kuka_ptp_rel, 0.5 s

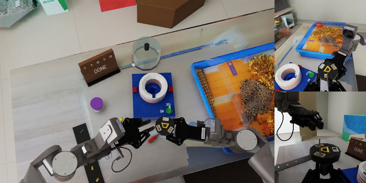R joints -31 43 -2 -112 34 -18 46, 310 -111 163, 45 89 0, 89 -45 -1, 20. L joints -65 58 88 -126 -63 9 -12, 316 -61 249, 15 -95 -29, -99 -15 0, 15. Camera 160 26 985, 34 -11 -93, -31 -95 0

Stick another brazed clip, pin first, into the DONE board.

R: GRIP(0.0)
L: PTP_REL {A1 0.66, A2 -2.40, A3 -0.15, A4 2.35, A5 1.27, A6 -0.68, A7 -3.07}
L: GRIP(16.0)
